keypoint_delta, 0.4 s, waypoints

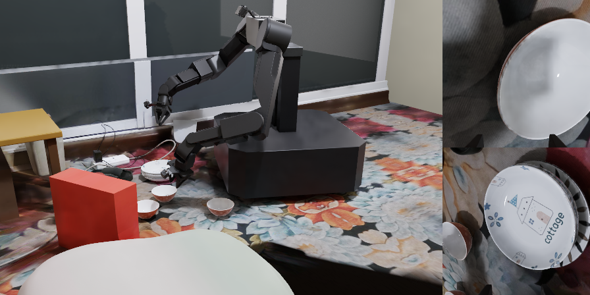R -310 650 2152, -18 80 -57, 24 59 77, 27. L -196 789 1725, -32 91 25, -71 -41 58, 36. Base. Camera 890, 0 34 94, 100 0 0

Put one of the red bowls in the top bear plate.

R500500500499497496501503503 L486542509495496505501501501 B500500500
